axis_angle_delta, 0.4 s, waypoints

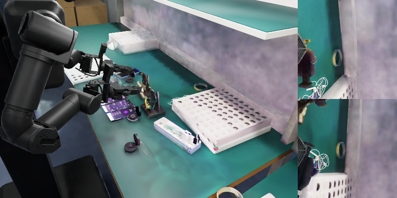R 357 -53 142, 95 16 -26, 17 -99 0, 0. L 398 159 148, 94 -21 -27, -22 -98 0, 0. Camera -12 -935 706, 36 76 -54, 90 -43 0

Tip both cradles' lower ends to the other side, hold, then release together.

right position: 4.0 2.6 -0.1; rotation: 0.39 0.26 -0.88 0.4
left position: 4.4 1.0 -0.4; rotation: 0.27 -0.87 0.40 0.6
